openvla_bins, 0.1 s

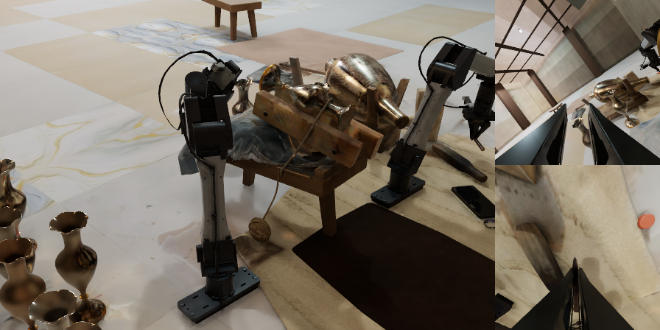R 781 -101 1786, -4 84 54, 100 2 4, 9. L -39 -270 1461, 59 -65 48, 75 66 -2, 32. Camera 851, 0 -88 -47

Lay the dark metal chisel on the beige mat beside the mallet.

130 132 130 127 129 128 0 128 128 128 128 128 128 84
